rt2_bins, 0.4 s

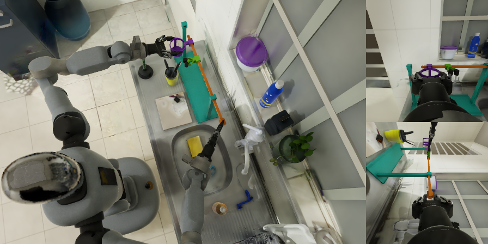R 614 102 311, 70 71 1, -1 0 100, 26. L 545 550 319, 97 1 -23, 1 -100 0, 80. Camera 347 -166 1444, 8 28 -96, 96 -29 0

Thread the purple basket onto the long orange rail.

0 128 142 128 128 128 128 255 128 142 128 128 128 128 158
